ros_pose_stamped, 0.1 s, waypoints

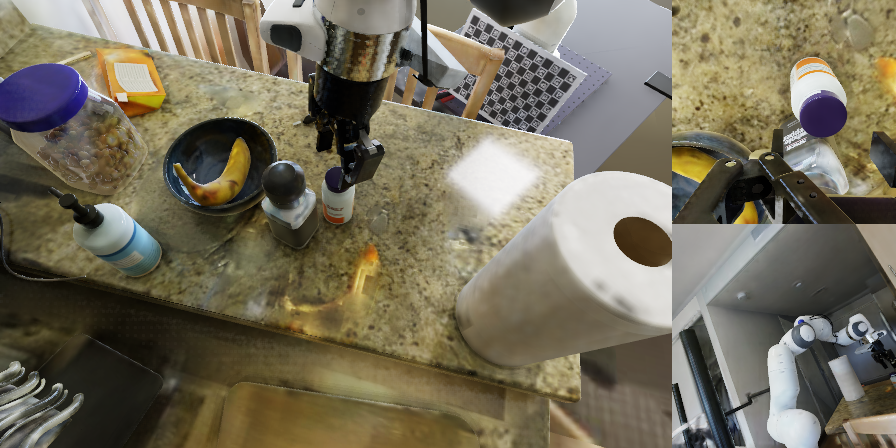R 674 49 139, 13 -4 -99, 26 97 0, 66. Camera 871 272 545, -30 -34 -89, -75 66 0
pose: {position: {x: 0.6744, y: 0.0491, z: 0.1390}, orientation: {x: 0.131, y: 0.989, z: -0.011, w: 0.066}}
gripper: {position: 0.0655}

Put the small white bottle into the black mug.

pose: {position: {x: 0.6745, y: 0.0511, z: 0.1221}, orientation: {x: 0.128, y: 0.989, z: -0.007, w: 0.070}}
